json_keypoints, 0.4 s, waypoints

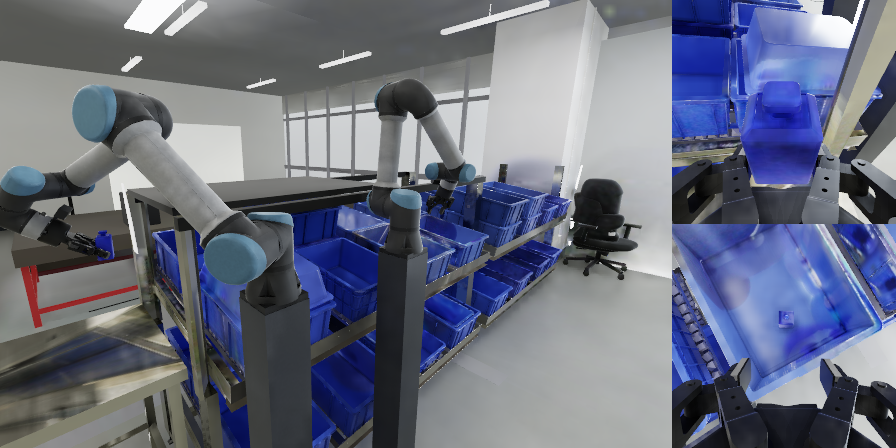R 125 -744 385, 42 -15 -89, -46 -88 -7, 62. L 490 614 384, -15 -80 -58, -98 18 1, 45. Camera -719 729 702, 72 -66 -23, -68 -74 0
{"right": {"points": [74.1, -726.6, 492.2, 143.6, -708.2, 387.9, 106.0, -780.4, 382.0]}, "left": {"points": [508.6, 709.5, 453.8, 458.1, 619.8, 384.0, 522.5, 607.8, 383.6]}}

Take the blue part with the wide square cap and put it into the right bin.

{"right": {"points": [68.2, -682.4, 654.5, 124.1, -654.0, 544.2, 99.1, -731.9, 541.9]}, "left": {"points": [496.6, 664.8, 610.1, 463.5, 573.9, 538.0, 488.2, 568.4, 538.0]}}
